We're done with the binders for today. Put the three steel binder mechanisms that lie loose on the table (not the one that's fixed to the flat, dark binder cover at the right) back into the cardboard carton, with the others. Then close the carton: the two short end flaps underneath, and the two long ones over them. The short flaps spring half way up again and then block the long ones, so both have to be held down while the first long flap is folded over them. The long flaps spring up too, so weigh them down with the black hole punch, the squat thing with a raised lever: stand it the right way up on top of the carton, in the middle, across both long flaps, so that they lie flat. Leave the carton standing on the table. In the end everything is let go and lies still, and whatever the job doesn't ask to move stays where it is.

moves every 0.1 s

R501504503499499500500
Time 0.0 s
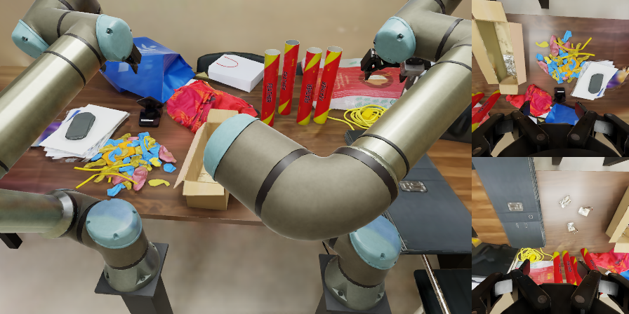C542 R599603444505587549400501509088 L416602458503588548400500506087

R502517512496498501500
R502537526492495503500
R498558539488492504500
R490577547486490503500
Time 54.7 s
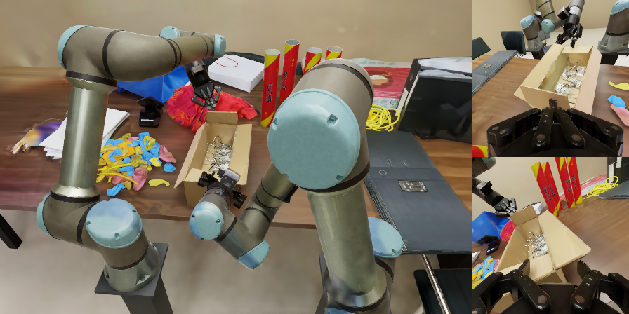C542 R491678421511549587587538468088 L478666496539565435408522467000

R500497502499496494500 L500504487
R500497501499497495500 L500503489502500501500
R501498501500498497500 L500502492
R500498501500498497500 L500502493
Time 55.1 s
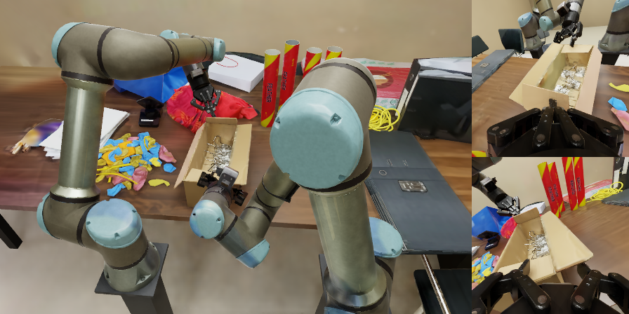C542 R491677421510549587590533471088 L478667493538567436408522467000

R500498501500497496500 L500504494
R500498501499497495500 L500505494501500501500
R500498501499497496500 L500504495
R501498501499498497500 L500503495
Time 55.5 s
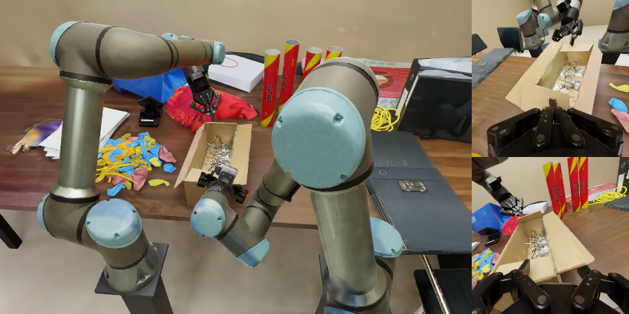C542 R491676421510549587593527474088 L478669491538567437408521467000

R500497501500498495500 L500503496501500500500
R500496501500498493500 L500503496
R499496501499498493500 L500503497502500500500
R499496501499498494500 L500503497
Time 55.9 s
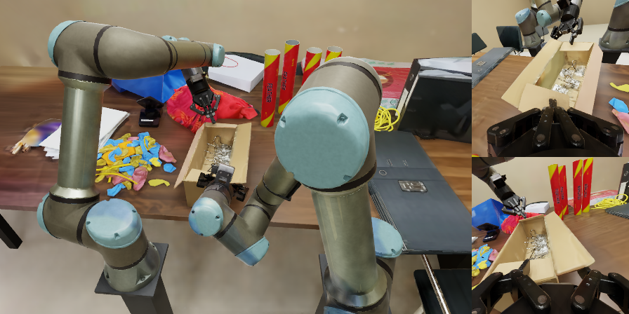C542 R491676422512549587595520476088 L477671490538568438408522468000

R498497501499498495500 L500503498
R498497501500498495500 L500503498
R498497501500499496500 L501502498501500501500
R498497501500499496500 L501502498
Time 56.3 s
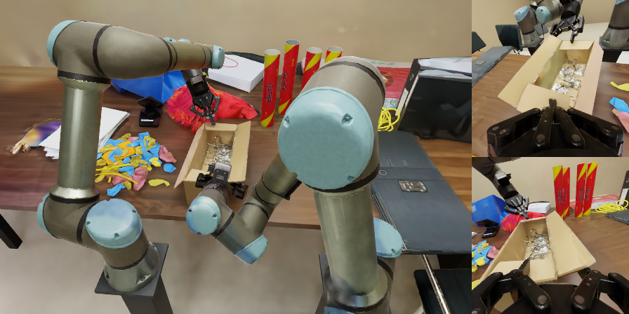C542 R491675422513548586597513478088 L477672489538569438408521468000

R498497501499500496500 L501501498
R498497500499499496500 L500501499
R498496500499500497500 L500502499
R498497500500499497500 L500502499
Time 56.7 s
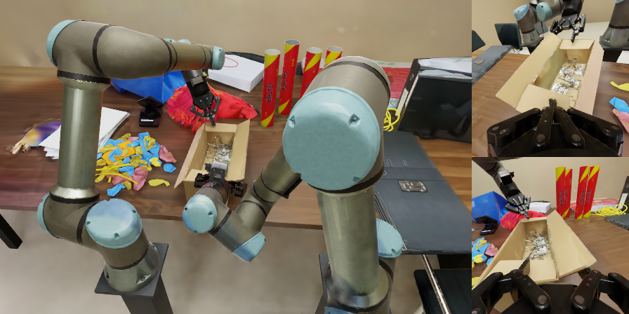C542 R490674422515549586597508478088 L477673489538569439408521468000

R498497500500500497500 L500503499501501501500
R498497500500499496500 L500502499
R498498501499500496500 L500502499
R497497501499500496500 L500502498
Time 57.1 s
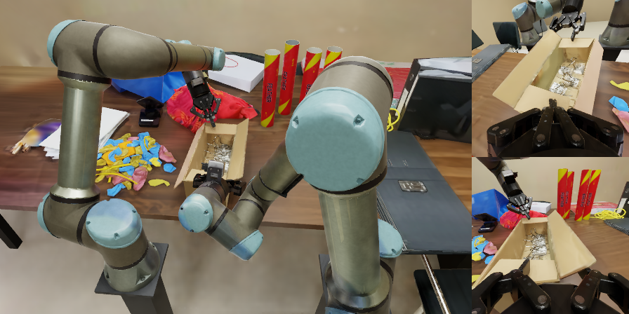C542 R490674422517549586598503479088 L477674489537570439407521468000

R497497501499500497500 L500502498
R498497500
R499498500
hold
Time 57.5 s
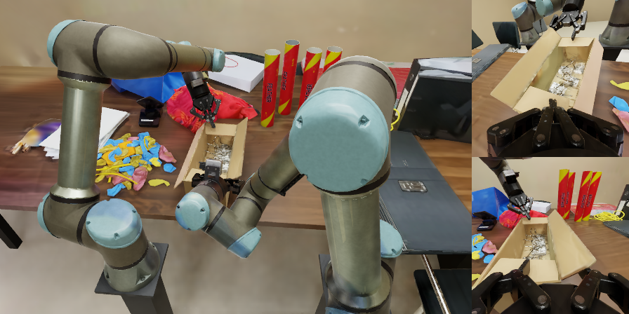C542 R489673422518549585598501479088 L477675488537570439407521468000

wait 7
R496498501499500494500 L500501500
R491495501498500489500 L500501500
R487493501497500487500 L500502500
R486493500497501489500 L500502500
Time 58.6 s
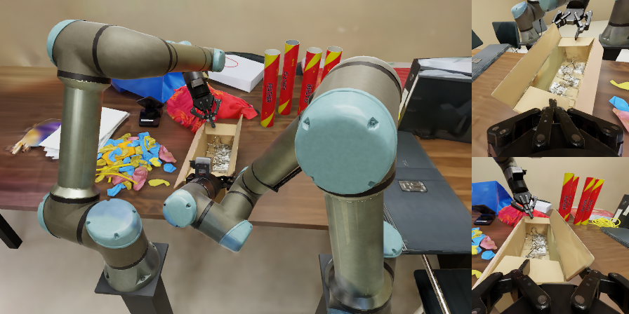C542 R486672423524549584597489479088 L477674488537570439407521469000

R486494500497500490489 L500502500
R487495500497499491489
R489496500498496492480
R490497501498495493490
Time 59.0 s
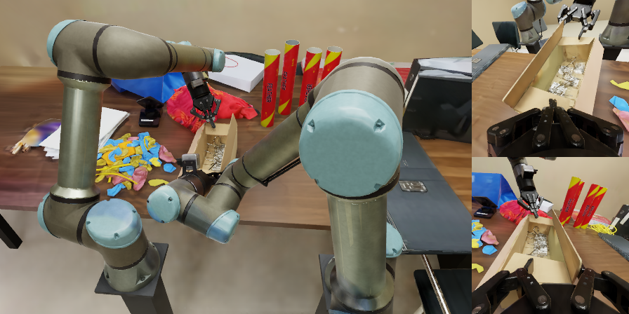C542 R481670423527549583596477482072 L477675488537570439407521469000

R490499500499493496479
R491501501500493500488
R494504499500494507480
R497505498499496513491
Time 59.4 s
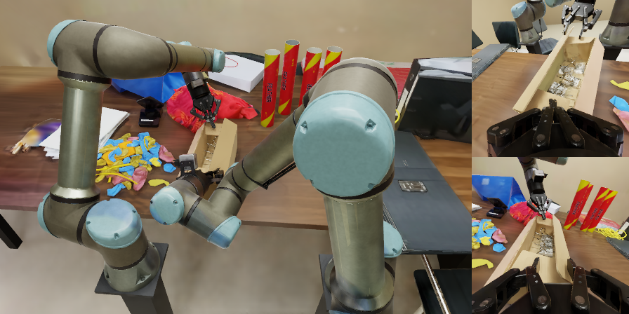C542 R478670423519550585597480489051 L477675488536570439407521469000

R498505499500500517490
R498503500501503518500
R500501502502506517500 L497496502501496501500
R502500501502507516500 L493491504500492501500
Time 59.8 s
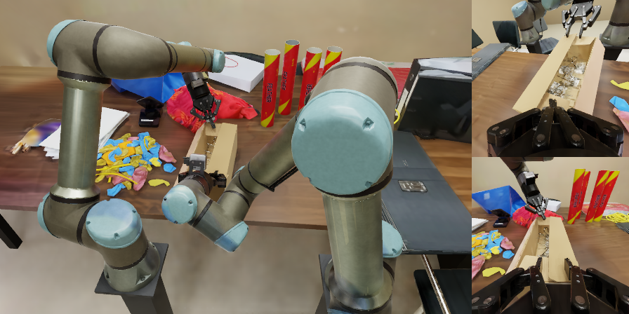C542 R477670423511552585599502486045 L477675489537571440408520466000

R502500501501506512500 L493490504500491501500
R504500499501505508482 L492489505500491501500
R507500498500503506481 L492489504500491501500
R507500498501503504482 L492489504500492501500
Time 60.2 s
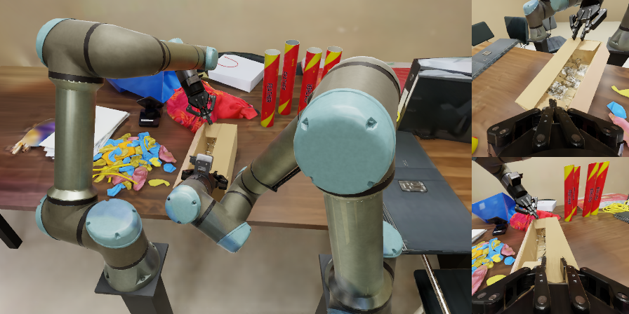C542 R479670422510552585597514480027 L474671490543571444412518456000

R508501498500499500471 L490492502500489501500
R510503498500497495474 L488495501500485502500
R511504498499496493476 L487496501499484502500
R506502499499498496491 L487497500499485502500
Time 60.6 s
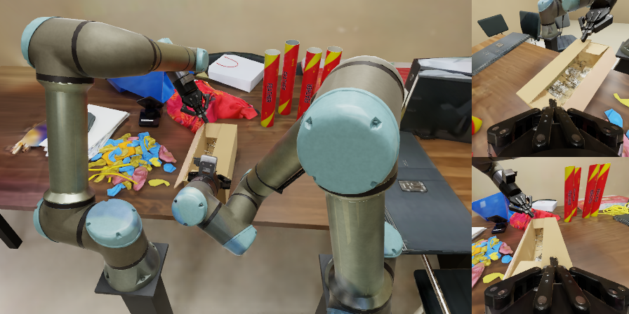C542 R482670422510551585598510483000 L470670490550572451420516442000

R503501500 L486498500498484501500
L486498500498483501500
L488499501498485500500
L490499500499487500500
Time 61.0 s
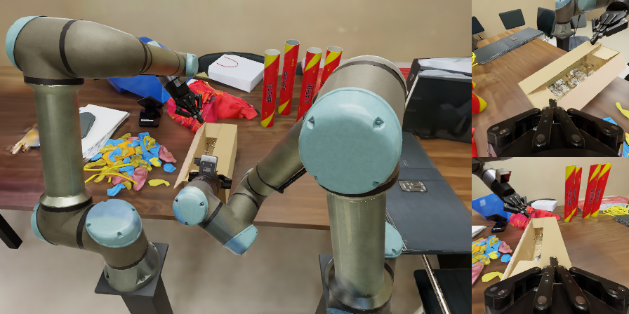C542 R482670422510552585598509483000 L466670490558571460433513427000

L489499500499487500500
L488501499498485500500
L486503499497483499500
L489502499498487498500
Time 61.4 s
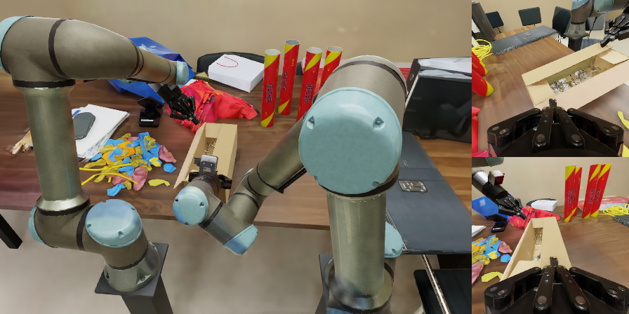C542 R482670422510552585598509483000 L462671490564570468446511417000

L490503499497489497500
L489505499497489496500
L489505498497489496500
L490506498497488496500
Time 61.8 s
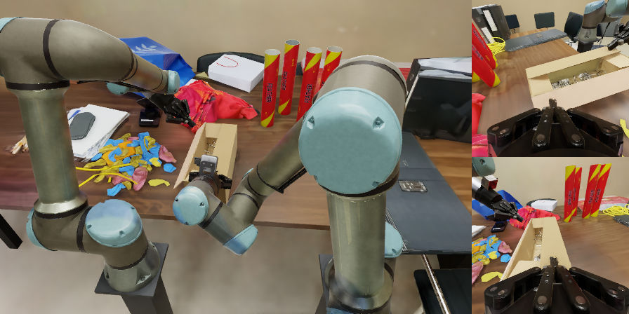C542 R482670422510552585598509483000 L458674489571566476460510409000

L490506498496487496500
L491506499496489497500
L492507498497491495500
L493509498497492494500
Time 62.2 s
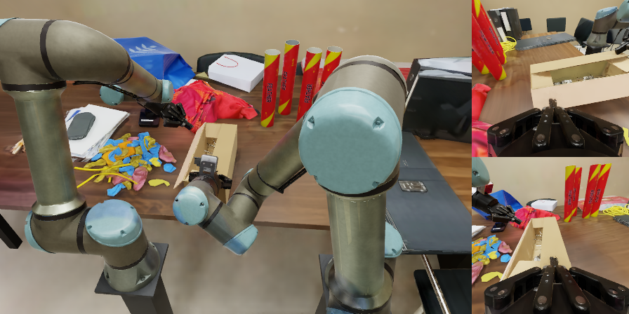C542 R482670422510552585598509483000 L455676489577561483473507404000

L492509497497492494500
L494509498497493494500
L495509497497494494500
L496509497497494494500
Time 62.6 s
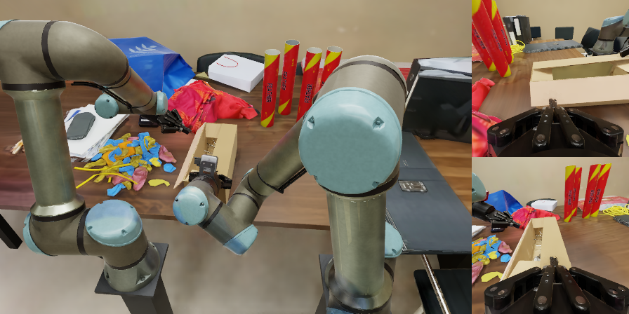C542 R482670422510552585598509483000 L453680487583554488482505402000

L497508497497496495500
L498508498498496495500
L498509498498497495500
L498508498498497495500
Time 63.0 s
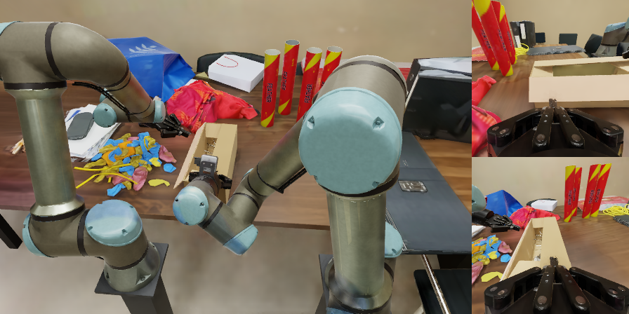C542 R482670422510552585598509483000 L452683487587548490487503401000

L499505499499498497500
L500504499499499497500
L501504499
L501505498499500497500
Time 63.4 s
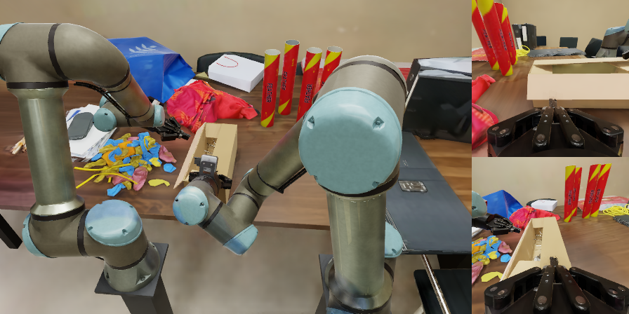C542 R482670422510552585598509483000 L453685486589545490488502401000

L500504499500500497500
L500504498499500496500
L500504499499500497500
L500503499
